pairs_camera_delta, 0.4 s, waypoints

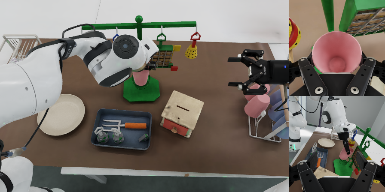R 271 -79 612, -97 -5 23, 12 -95 30, 84. L -16 -127 852, 10 2 99, 99 11 -10, 77. Camera 856, 0 -52 -85

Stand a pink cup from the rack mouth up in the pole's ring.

R: position x=+0 y=+0 z=+0 rotation rx=-0.1 ry=+0.0 rz=+0.0 | L: position x=-2 y=+17 z=+30 rotation rx=-0.4 ry=-2.0 rz=+0.2 grip=-40
